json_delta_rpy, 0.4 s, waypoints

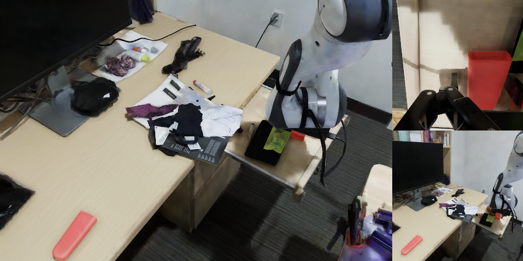R 338 -468 -64, 1 -26 -97, 100 6 0, 62. Camera 238 341 763, 35 -57 -75, -85 -52 0

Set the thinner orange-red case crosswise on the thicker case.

{"arm": {"position": {"x": -0.8, "y": 1.5, "z": 3.2}, "rotation": {"roll": 0.1, "pitch": 0.1, "yaw": -0.1}, "grip": 0.71}}
